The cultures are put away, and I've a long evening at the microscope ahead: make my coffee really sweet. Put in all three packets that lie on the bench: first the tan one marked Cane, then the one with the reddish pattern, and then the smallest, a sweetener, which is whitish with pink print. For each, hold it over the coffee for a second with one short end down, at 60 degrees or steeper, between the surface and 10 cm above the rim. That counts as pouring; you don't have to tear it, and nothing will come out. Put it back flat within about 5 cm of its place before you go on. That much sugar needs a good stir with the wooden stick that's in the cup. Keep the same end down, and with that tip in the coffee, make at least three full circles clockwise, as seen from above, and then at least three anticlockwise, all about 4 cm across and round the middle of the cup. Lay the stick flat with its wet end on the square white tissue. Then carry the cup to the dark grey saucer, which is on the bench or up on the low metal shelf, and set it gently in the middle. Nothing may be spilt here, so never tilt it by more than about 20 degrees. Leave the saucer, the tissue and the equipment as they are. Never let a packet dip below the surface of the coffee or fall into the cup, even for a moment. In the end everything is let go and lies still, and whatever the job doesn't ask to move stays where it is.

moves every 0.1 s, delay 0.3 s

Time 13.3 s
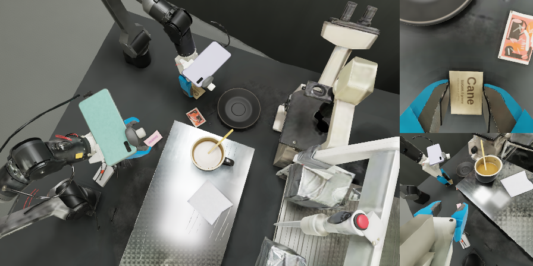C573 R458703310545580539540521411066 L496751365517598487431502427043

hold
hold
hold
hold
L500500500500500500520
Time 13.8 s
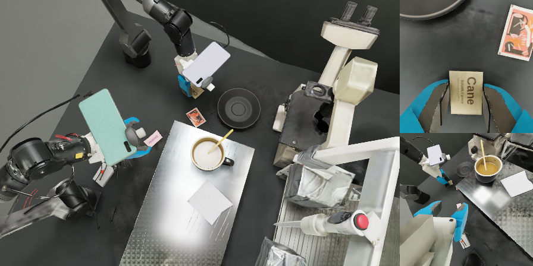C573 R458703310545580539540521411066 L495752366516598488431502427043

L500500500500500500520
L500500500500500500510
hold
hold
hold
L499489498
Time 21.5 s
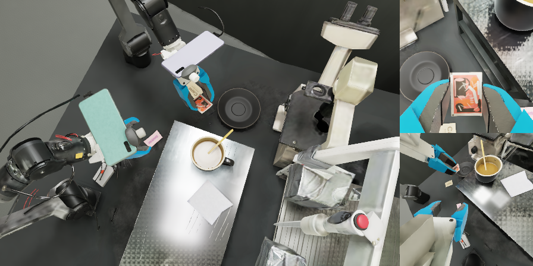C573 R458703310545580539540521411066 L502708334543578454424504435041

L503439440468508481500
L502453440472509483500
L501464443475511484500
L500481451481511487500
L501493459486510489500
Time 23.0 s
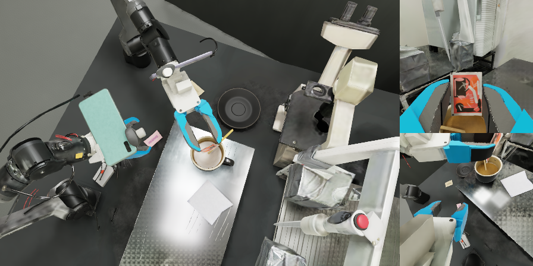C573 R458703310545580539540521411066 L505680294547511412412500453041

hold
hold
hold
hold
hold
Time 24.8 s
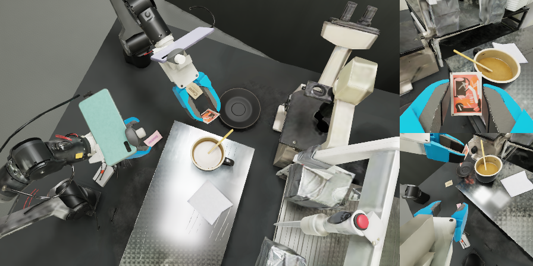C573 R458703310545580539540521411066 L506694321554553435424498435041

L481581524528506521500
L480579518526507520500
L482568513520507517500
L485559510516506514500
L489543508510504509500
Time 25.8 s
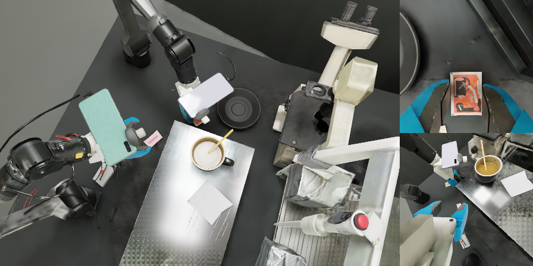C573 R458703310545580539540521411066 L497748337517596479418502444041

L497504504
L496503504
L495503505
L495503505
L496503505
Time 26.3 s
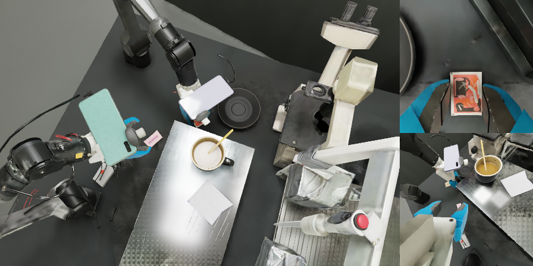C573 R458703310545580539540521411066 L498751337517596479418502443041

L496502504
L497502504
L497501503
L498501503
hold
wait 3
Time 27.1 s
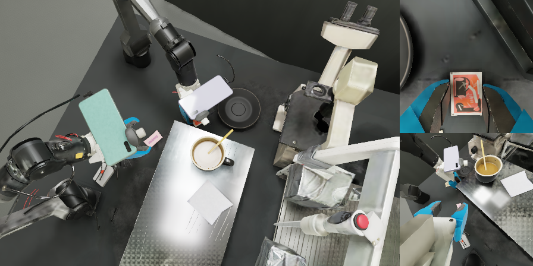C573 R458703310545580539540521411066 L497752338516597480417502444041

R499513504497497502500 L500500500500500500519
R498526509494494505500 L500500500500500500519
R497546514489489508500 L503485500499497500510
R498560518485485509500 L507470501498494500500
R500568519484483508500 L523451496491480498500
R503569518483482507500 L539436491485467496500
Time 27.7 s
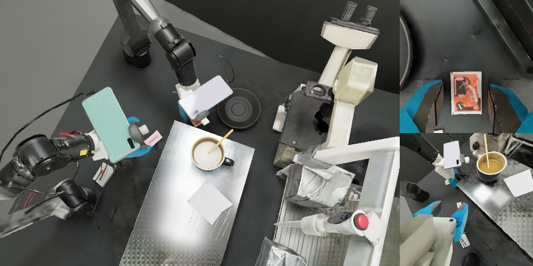C573 R457707311541583537543519412066 L497752338515597480418502443059

R505562515485483504500 L550430487478456496500
R507553512487484503500 L554429485475452497500
R507541507490487501500 L549436485475456498500
R506533504492490500500 L544442485475461499500
R504520501495494499500 L535453487479470499500
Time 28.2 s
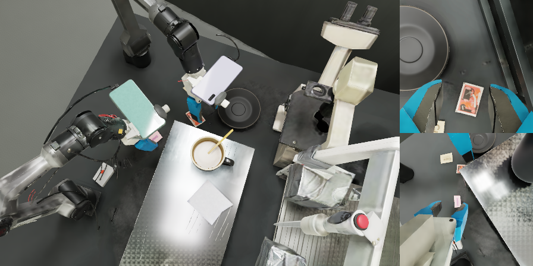C573 R457734319521595524560507420066 L508733336525593474443492418059

R502511498497496499500 L529459488482477499500
R501505497 L521470490488487498500
R501504496 L514479493492493497500
R501504496 L510487495496497497500
R500504496 L508490495497498497500
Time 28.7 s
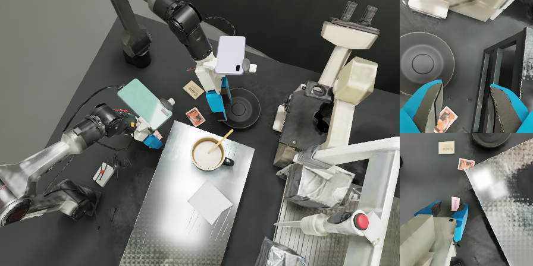C573 R458743321518597519567502426066 L521716332538586466487469406059

R500504497 L508490495497499497500
R500502497 L508490495497499497500
L507490495497500497500
L504492496498500498500
L502495498
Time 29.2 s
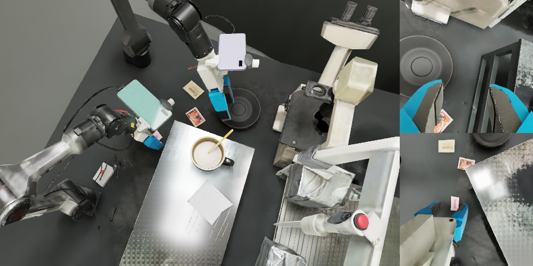C573 R458744321518597518568501427066 L523714332540585465490467406059

L501498499
hold
hold
hold
R501510501499500502500
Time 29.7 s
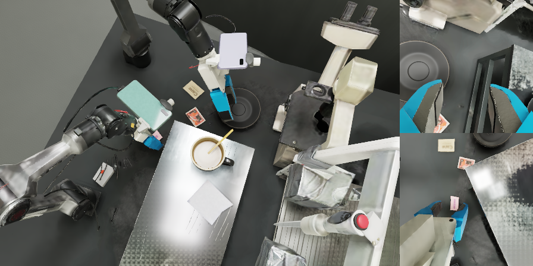C573 R458744320518597518569501427066 L524712331542583464489465407059

R501520502497500504500
R500524502497500504500
R500523502498501503500
R500518502
R500514502
R499508501
R499504501
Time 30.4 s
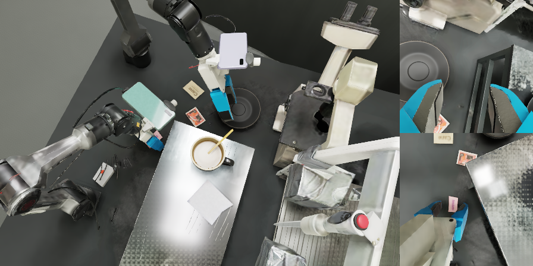C573 R458751321515598514570500428066 L524712330542583464489465407059

R500504501
R500504500
R499504500
R499504501
R499504501501501501460
R499504501501501501460
R498505500500501501473
R495505500500501502492
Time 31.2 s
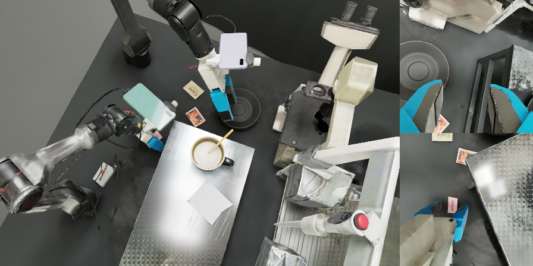C573 R459753321515598514570500428059 L524712330542583464489465407059

R495504499500501502494
R496504499500501502494
R496504499499501502494
R496495500499501502504
R496487499
R496481499
R498474499
R501476502
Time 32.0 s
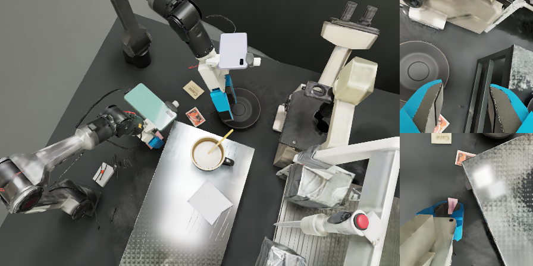C573 R459753321516598515569500428030 L524712330542583464489465407059

R502481502
R503486502
R503488502
R503488503
R503488503
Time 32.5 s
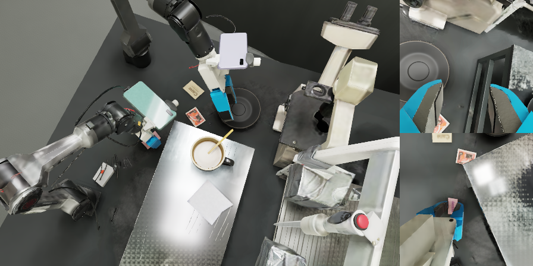C573 R458749320513598513569501427030 L524712330542583464489465407059

R503490503
R502494501
R501497500
hold
hold
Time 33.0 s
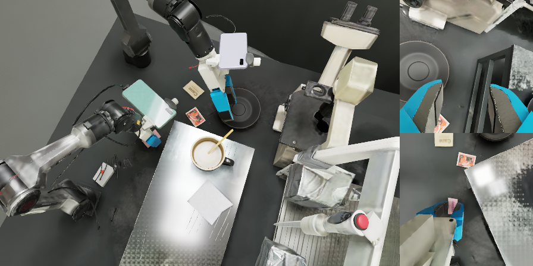C573 R458747321514598514569501427030 L524712330542583464489465407059

hold
R500485501502500498508
R500469501503500497500
R502448502508500491500
R503435503512500487500
R508428501517500481500
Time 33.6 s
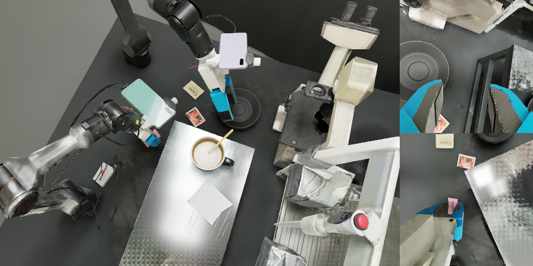C573 R458744321515598515569501427030 L524712330542583464489465407059

R514425499519501477500
R527428493519504472500
R538433490519506470500
R549439487518508467500
R556441485517509466500
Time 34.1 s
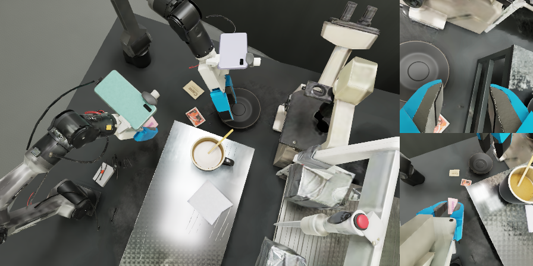C573 R461715322537586535568501427030 L524712330542583464489465407059

R560443481515510465500
R561444478513510464500
R556452477510509466500
R551459476508509468500
R542471475505507473500
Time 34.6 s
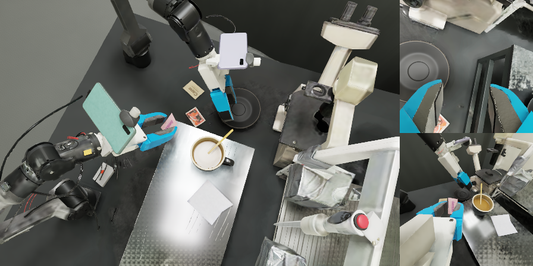C573 R481693315573551545556492418030 L524712330542583464489465407059

R534480476502505476500
R526491480501502483500
R519499485500500487500
R511505494500498492500
R507506497500498495500
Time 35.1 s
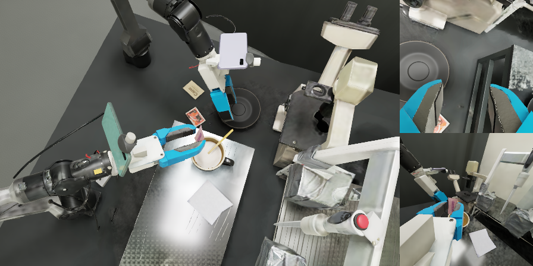C573 R500680302592515535538481409030 L524712330542583464489465407059

R504502500501498496500
R501500503500498498500
R500501505
R500502505
R500501505
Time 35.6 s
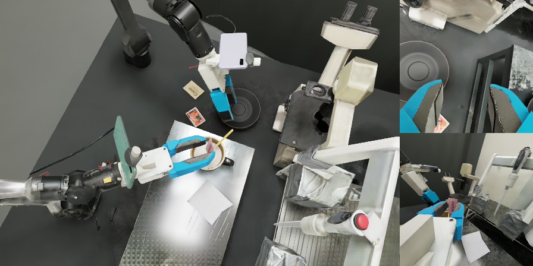C573 R505682296594507534534479409030 L524712330542583464489465407059

R500500504
R500501504
R500501503
R500501502
R500501500
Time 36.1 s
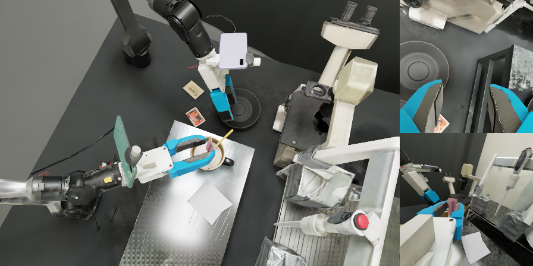C573 R505682297593507535535478409030 L524712330542583464489465407059

R499501500
hold
hold
hold
hold
hold
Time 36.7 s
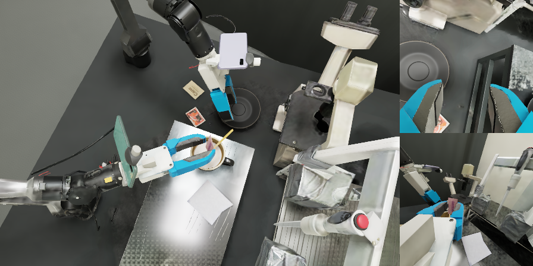C573 R505682298593507535536478409030 L524712330542583464489465407059

R497498505500499501500
R493495510500499502500
R486494518500498506500
R481491522499497509500
R473497525499496514500
R466505526498494518500
R456522525495493525500
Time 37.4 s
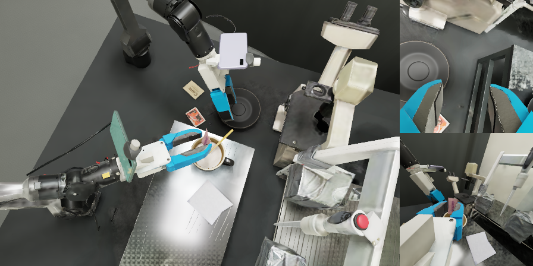C573 R502683303592512538540480411030 L524712330542583464489465407059

R449535524492491530500
R444548522489490533500
R439556523487488535500
R441563519483489535500
R443570517480489535500
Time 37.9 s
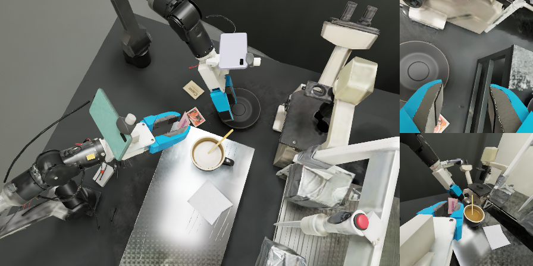C573 R486688315579540546554489417030 L524712330542583464489465407059

R453576510479492533500
R462579505478495531500
R473580501478497528500
R480577498479497524500
R487566497484498519500
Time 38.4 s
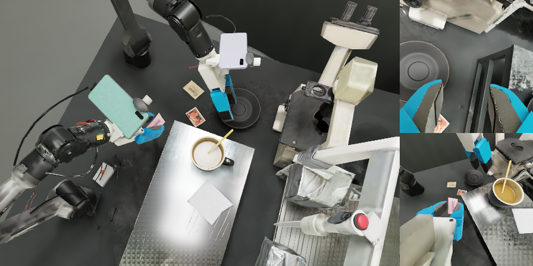C573 R465715322544581539567499426030 L524712330542583464489465407059

R490556496487499514500
R495541498493499509500
R497531500496499505500
R497523500498499503500
R495518499
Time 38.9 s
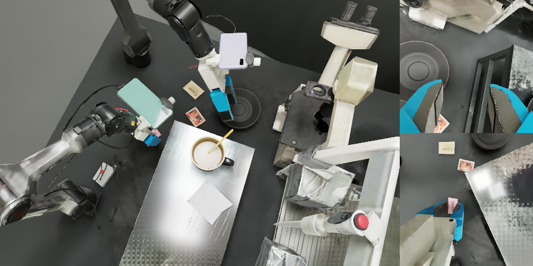C573 R459744321518597517569500427030 L524712330542583464489465407059

R495511499
R495507498
R495504498
R494504498
R494504497
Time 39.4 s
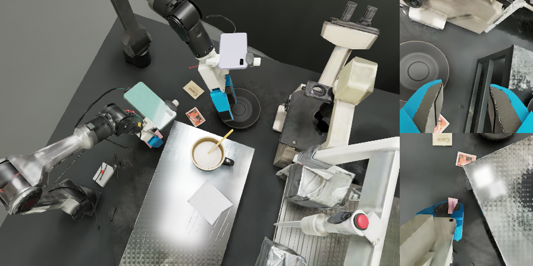C573 R460751321516598515569500428030 L524712330542583464489465407059

R494504497
R495503497
R496502498
R497501498
R498501498
R498501498
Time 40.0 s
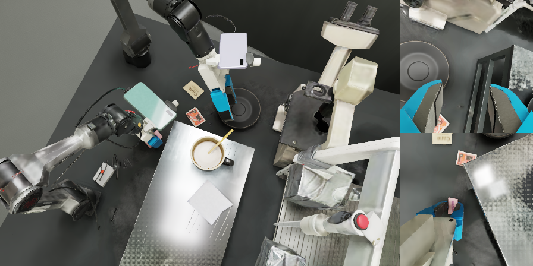C573 R459752321515598515569501428030 L524712330542583464489465407059

R498500498
R498500498
hold
hold
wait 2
R500500500500500500522 L498497499494492505500
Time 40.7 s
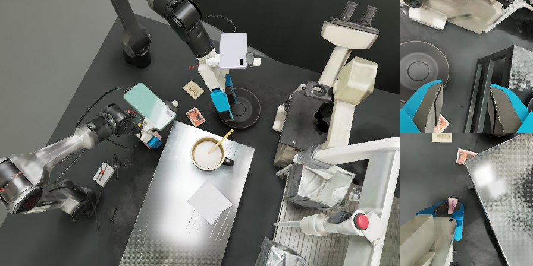C573 R458752321514598514569501428030 L524712330542583464489465407059

R500500500500500500522 L496494497488484510500
R497488500500499499511 L493489494479472517500
R494476499 L490485492473464523500
R478467497502493498500 L488482492469459528500
R465462497504487496500 L487481492468457531500
R452465494505482495500 L486480491468457532492
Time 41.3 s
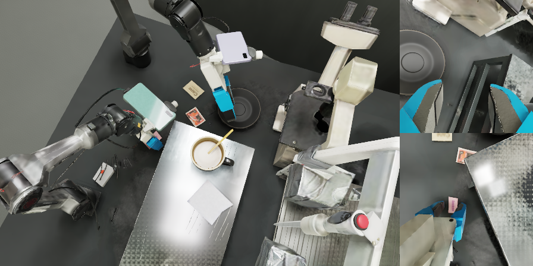C573 R457751320513598514569501428051 L524711329541582461512452413059

R442471489505479495500 L486479491468457533492
R445478486505480496500 L487478491468457535491
R452481487506482496500 L487478491468457536494
R466486490505486497500 L488478491469458537493
R475489492505489498500 L488478491469459538500
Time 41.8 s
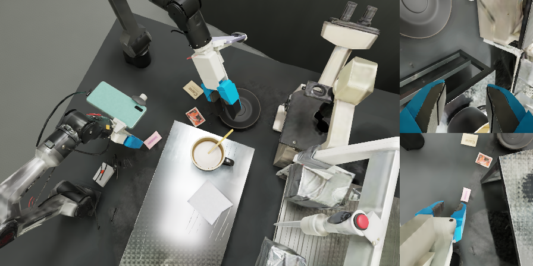C573 R440738318514596523583501444051 L520705326535579450576444466051

R488493495503494498500 L489478491469459539500
R496495498502497499500 L489478491469460539500
R499497501 L490479491470461540500
R501498502 L491480491470462541500
R501497502 L493483490471463541500
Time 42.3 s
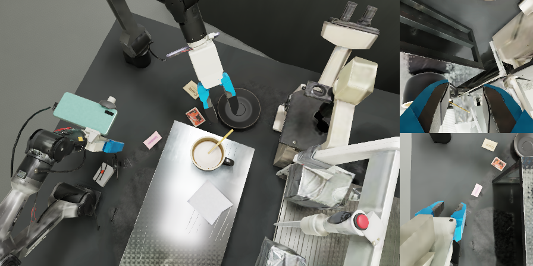C573 R427733314512595530592501460051 L516698322532572438593490537043

R501497502 L495483490472464541500
R501498502 L498486490475469537500
R501498502 L502487489477473532500
R501499502 L504489490482479524500
R501499501 L505493491486483520500
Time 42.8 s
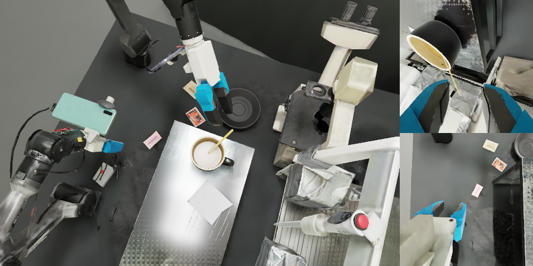C573 R427733313512594531592501461051 L513693317530565430547554570043

L504498495492490512500
L502500497496495506500
L501499498
L501499498
L501499498
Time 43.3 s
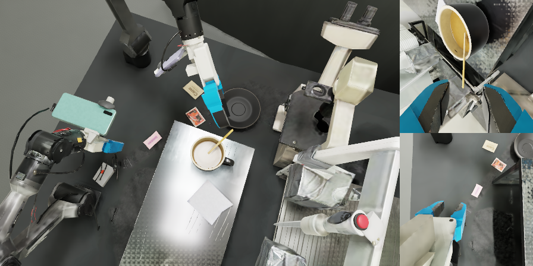C573 R427733313512594531592501461051 L514689314531560426509576565043

L500499498
hold
hold
hold
hold
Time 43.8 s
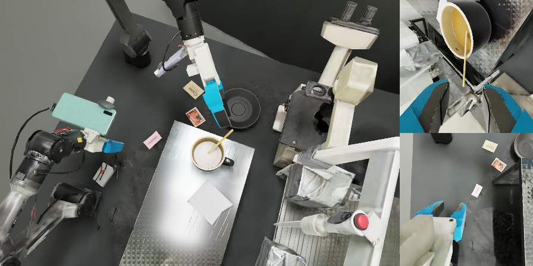C573 R427733313512594531592501461051 L515689314532559426508576564043

hold
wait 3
L501503495501505500500
L502507490501511500500
L503511484501514499500
L503513482501515499500
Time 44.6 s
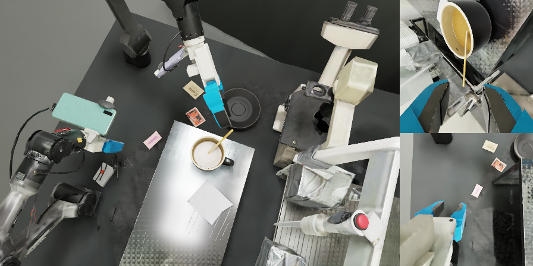C573 R427733314512594531592501461051 L515689313532559426507577564043

L501511484501511499500
L499508486500506499500
L499504490500503499500
L500503491
L499502493500502499490
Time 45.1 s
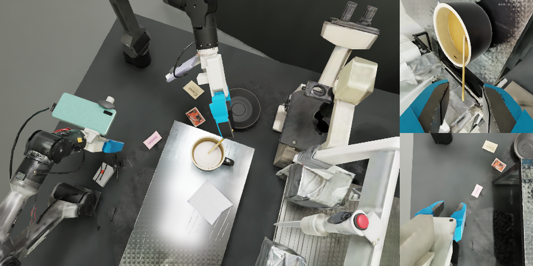C573 R427733314512594531592501461051 L517695307521559422516576563042

L498501495500502499490
L497501497500502499495
L497500497
L497500498
L497500498
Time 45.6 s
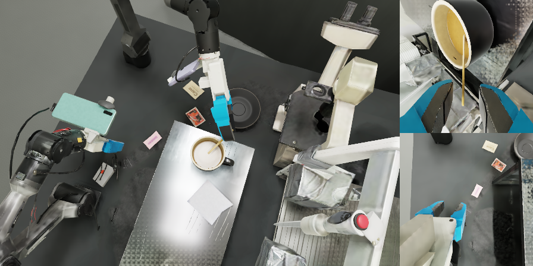C573 R427733314512594531592501461051 L518696306521559422516576562033

L497500498500501500492
L498500498500501500492
hold
hold
hold
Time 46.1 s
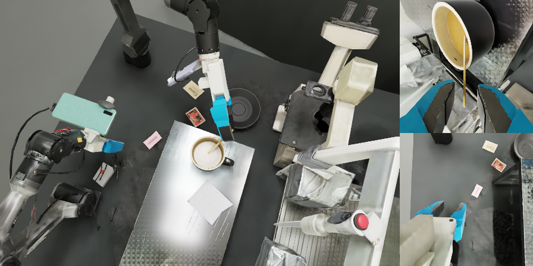C573 R427733314512594531592501461051 L517696305520559422517576562027

hold
L499500500501500500491
L499500500501500500491
hold
L501499502
L501500502
hold
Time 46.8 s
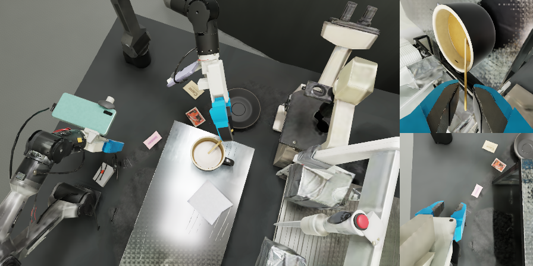C573 R427733314512594531592501461051 L517696304519559422518576562017

L500501501500500501484
L500501501500500501484
hold
hold
hold
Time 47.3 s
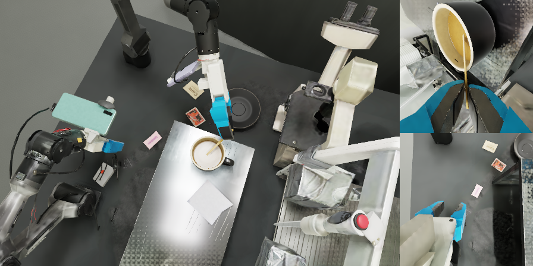C573 R427733314512594531592501461051 L517696305520559422518576562003

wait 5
L498492498502503492499
L497484496503507485499
L495474492507512474499
L492466489509517465499
L488463487511520460499
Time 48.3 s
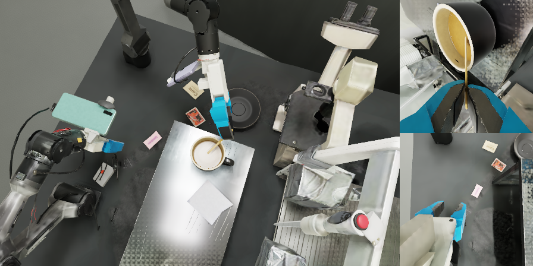C573 R427733314512594531592501461051 L517695304520559422520575563002

L487464487511521459499
L486469487511520461499
L486473487511519462499
L488478489509516469499
L492480491506513475499
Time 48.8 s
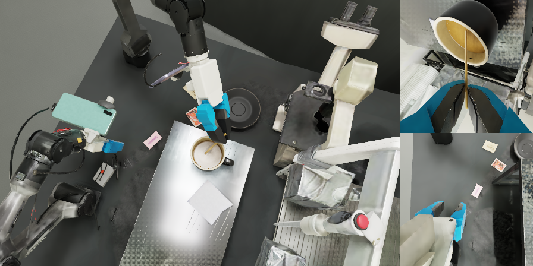C573 R427733314512594531592501461051 L512687300525561425565547560002

L497482495502507484499
L500485497500503490499
L502485498498501494499
L502484498497500495499
L502485498497500496499
